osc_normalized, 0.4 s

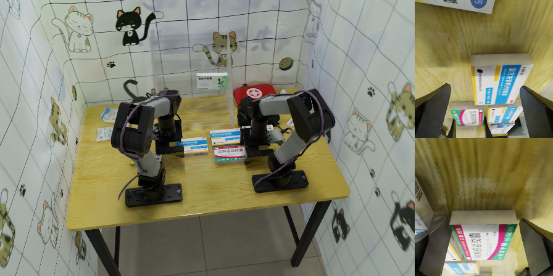R 147 -132 16, -1 0 -100, -100 2 1, 86. L 185 122 51, 8 -2 -100, 100 0 8, 87. Camera -692 134 1069, 66 -9 -74, -13 -99 0

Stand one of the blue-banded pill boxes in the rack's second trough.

[0.000, 0.000, 0.000, 0.000, 0.000, 0.000, -1.00, 0.000, 0.000, 0.003, -0.004, -0.002, 0.003, -1.00]
